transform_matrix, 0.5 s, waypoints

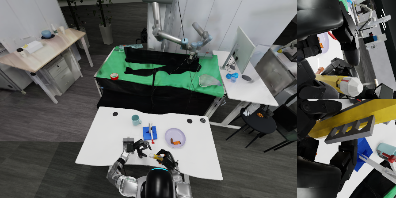R 219 -21 149, 1 91 -41, 99 5 15, 27, tips -9 67 131, -8 103 129, -48 45 62. L 225 52 232, -60 -80 -9, -68 56 -48, 44, tips 4 -61 133, 4 -111 132, -40 -46 63. Camera -86 56 1163, 66 2 -75, 5 -100 2
right matrix: -0.161 0.987 0.014 0.219 0.404 0.053 0.913 -0.021 0.900 0.152 -0.407 0.149; gripper: 0.027; thumb: -0.009 0.067 0.131; index: -0.008 0.103 0.129; middle: -0.048 0.045 0.062
left matrix: -0.432 -0.676 -0.596 0.225 0.229 0.557 -0.798 0.052 0.872 -0.482 -0.086 0.232; gripper: 0.044; thumb: 0.004 -0.061 0.133; index: 0.004 -0.111 0.132; middle: -0.040 -0.046 0.063

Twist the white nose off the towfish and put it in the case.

right matrix: -0.162 0.987 0.014 0.219 0.404 0.053 0.913 -0.021 0.900 0.154 -0.407 0.149; gripper: 0.000; index: -0.008 0.104 0.129
left matrix: -0.429 -0.685 -0.589 0.209 0.190 0.569 -0.800 0.033 0.883 -0.455 -0.114 0.231; gripper: 0.050; thumb: 0.004 -0.062 0.133
